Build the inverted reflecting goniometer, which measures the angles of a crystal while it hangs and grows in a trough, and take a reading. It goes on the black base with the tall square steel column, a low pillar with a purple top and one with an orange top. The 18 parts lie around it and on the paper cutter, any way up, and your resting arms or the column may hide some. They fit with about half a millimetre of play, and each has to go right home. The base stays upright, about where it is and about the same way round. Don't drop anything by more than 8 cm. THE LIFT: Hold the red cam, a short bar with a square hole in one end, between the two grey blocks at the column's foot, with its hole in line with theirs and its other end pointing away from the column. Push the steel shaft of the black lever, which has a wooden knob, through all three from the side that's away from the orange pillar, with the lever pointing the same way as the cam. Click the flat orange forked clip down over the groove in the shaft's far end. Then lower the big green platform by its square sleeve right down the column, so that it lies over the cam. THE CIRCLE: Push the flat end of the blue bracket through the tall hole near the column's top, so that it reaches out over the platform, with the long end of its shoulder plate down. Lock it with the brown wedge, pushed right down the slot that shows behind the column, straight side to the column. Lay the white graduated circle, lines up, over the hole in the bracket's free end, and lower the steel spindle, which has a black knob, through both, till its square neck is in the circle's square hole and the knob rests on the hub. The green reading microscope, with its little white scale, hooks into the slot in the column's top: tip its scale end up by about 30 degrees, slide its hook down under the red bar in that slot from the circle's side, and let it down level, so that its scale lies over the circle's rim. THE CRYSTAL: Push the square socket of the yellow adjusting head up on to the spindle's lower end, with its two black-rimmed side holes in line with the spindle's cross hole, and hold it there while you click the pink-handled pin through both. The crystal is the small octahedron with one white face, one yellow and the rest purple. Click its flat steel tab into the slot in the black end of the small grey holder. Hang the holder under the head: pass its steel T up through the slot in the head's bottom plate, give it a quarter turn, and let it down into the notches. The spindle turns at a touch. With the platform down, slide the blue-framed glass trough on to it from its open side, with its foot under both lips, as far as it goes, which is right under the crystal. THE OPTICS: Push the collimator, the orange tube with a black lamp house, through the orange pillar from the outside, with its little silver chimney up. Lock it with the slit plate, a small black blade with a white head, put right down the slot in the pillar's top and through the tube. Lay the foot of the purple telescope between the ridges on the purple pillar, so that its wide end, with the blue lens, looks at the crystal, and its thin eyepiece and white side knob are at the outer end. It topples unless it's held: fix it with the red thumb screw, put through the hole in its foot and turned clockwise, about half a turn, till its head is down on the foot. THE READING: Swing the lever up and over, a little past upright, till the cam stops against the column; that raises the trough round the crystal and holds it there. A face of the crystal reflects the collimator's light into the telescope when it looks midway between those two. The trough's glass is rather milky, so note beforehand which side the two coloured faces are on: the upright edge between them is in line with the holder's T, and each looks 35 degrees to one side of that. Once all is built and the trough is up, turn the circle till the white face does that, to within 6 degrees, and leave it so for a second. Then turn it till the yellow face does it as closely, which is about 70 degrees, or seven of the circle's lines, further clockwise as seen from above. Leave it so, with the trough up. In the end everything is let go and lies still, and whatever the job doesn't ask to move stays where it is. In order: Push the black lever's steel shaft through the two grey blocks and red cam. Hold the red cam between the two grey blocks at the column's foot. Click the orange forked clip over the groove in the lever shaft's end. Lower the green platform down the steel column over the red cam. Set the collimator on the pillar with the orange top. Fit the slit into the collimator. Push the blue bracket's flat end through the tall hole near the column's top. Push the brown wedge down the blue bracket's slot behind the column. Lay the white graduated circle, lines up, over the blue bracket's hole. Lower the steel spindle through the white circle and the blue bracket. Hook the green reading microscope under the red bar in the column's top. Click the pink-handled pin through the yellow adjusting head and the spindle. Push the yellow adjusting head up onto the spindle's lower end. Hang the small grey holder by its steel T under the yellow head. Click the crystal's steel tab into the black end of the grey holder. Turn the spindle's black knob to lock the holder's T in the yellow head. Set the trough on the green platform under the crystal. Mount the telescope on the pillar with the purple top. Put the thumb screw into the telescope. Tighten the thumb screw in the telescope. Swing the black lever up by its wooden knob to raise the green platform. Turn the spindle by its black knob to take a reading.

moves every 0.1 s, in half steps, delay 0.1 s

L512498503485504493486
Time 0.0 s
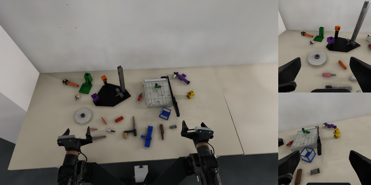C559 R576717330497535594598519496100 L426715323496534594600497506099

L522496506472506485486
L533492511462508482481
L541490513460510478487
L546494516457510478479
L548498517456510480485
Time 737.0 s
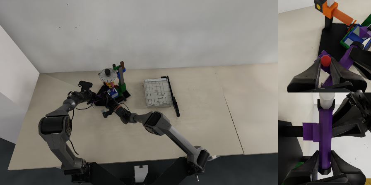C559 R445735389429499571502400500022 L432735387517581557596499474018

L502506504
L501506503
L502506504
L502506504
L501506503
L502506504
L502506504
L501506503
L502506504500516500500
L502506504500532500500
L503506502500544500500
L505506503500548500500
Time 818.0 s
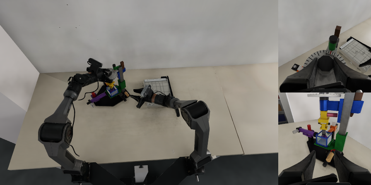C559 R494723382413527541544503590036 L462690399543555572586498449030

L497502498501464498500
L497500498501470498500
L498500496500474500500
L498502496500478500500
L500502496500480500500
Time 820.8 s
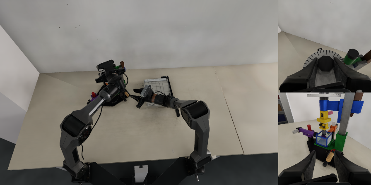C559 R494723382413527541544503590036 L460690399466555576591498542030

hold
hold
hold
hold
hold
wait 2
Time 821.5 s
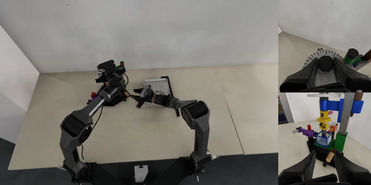C559 R494723382413527541544503590036 L460690399465555576591499542030

hold
hold
hold
hold
hold
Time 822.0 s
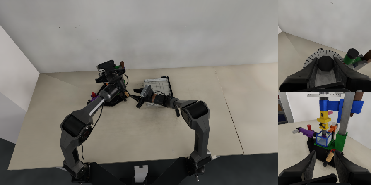C559 R494723382413527541544503590036 L460690399465555576591499542030

hold
hold
hold
hold
hold
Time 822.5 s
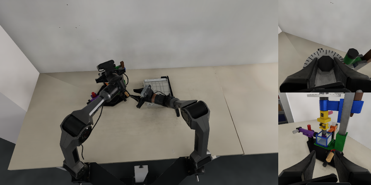C559 R494723382413527541544503590036 L460690399465555576591499542030

hold
hold
L500500500500516500500
L502500501500530500500
L503500502499542502500
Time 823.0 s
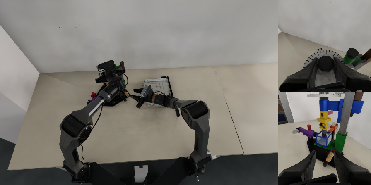C559 R494723382413527541544503590036 L460690399468555577592499539030

L504500500499548502500
L503500502500550500500
L504500500503550499500
L504498500503548499500
L504498500503548499500
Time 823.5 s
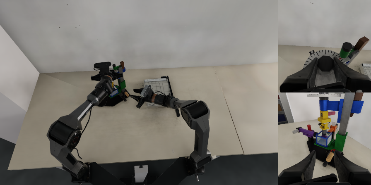C559 R494723382413527541544503590036 L461690399494555583600500508030

L503498499502542501500
L500498500503536499500
L500498500503530499500
L498498499503526499500
L497498501503522499500
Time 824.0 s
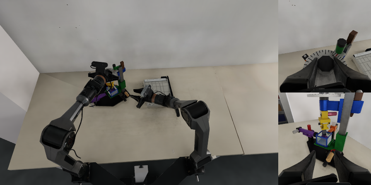C559 R494723382413527541544503590036 L461690399516556582598500481030

L497498501503520499500
L496498500503518499500
L496500500503518499500
L496500500501520498500
L496500500501522498500
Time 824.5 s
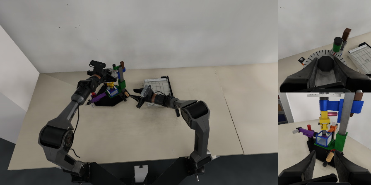C559 R494723382413527541544503590036 L462690398530555578594500465030

L498500499501530498500
L497498501500534500500
L498498499500540500500
L498498499500542500500
L498498499502542501500
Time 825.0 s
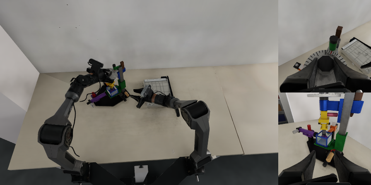C559 R494723382413527541544503590036 L462690398548555569582500443030

L498498499500538500500
L496500500501524498500
L495500501501512498500
L495500501
L493500503
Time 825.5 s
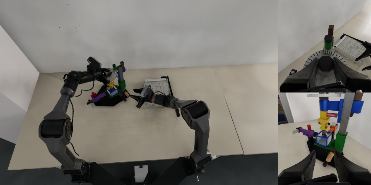C559 R494723382413527541544503590036 L462690398558555560571501430030

L493500503
L493500503
L493500503
L493500503
L493500503
L495500501
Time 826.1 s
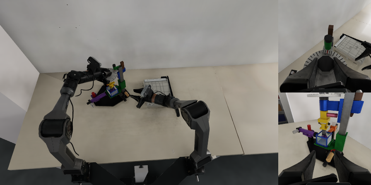C559 R494723382413527541544503590036 L462690398559554559571500429030

L495500501
L495500501
L495500501
L493500503
L493500503
L493500503500496500500
L491498504
L492500505
L492500505
L493500503
L495500501
L495500501500498500500
L496500502
L496500502
L495500501
L496500502
L496500502
L495500501
L495500501
L496500502
L496500502
L495500501
L496500502
L496500502
L495500501
L495500501
L497500501
L500500500500500500500
L500500500500500500526
L498500499500500500526
L496500502502498501515
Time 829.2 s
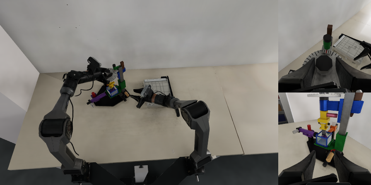C559 R494723382413527541544503590036 L463690397561555557569498428054

L493498508
L490496508
L490494508503496502500
L492494509503496502500
L485482502503496502500
L478468498505494503500
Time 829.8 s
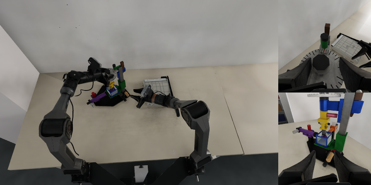C559 R494723382413527541544503590036 L464691396562555556568497427055

L473456495505494503500
L467442492508494502500
L463426484508494502500
L459418480508494502500
L455412475507494504500
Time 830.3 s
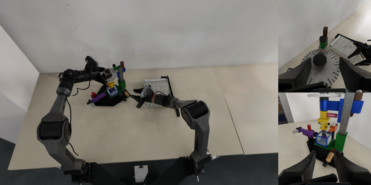C559 R494723382413527541544503590036 L460683392563555555568495427055

L453412474509492505500
L464436485507492504500
L475460494507494504500
L481476505507492504500
L484482507507492504500
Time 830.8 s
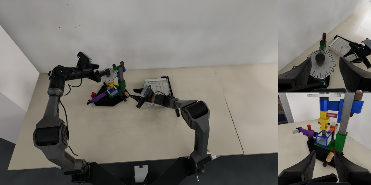C559 R494723382413527541544503590036 L457674388563556554567495426055

L483480508508492502500
L483480508510494503500
L485480510510494503500
L486480508510494503500
L486478508510492503500
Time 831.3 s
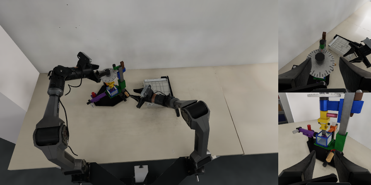C559 R494723382413527541544503590036 L456674388563556554568495427055

L486478508510492503500
L485480510510492503500
L485480510510492503500
L483480508510492503500
L482480510510492503500
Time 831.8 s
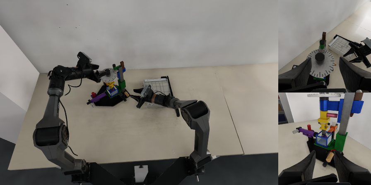C559 R494723382413527541544503590036 L456674388563556554568495427055

L482480510510492503500
L485480510510492503500
L485480510510494503500
L485480510510492503500
L485480510510492503500
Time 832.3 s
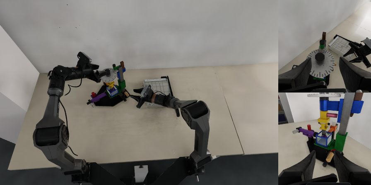C559 R494723382413527541544503590036 L456674388563556554568495427055

L485480510510494503500
L482480510510492503500
L483480508510492503500
L485480510510492503500
L485480510510494503500
L485480510510494503500
L485480510510492503500
L485480510510492503500
L485480510510492503500
L485480510510492503500
L485480510510492503500
L483480508510492503500
L482480510510492503500
L482480510510492503500
done
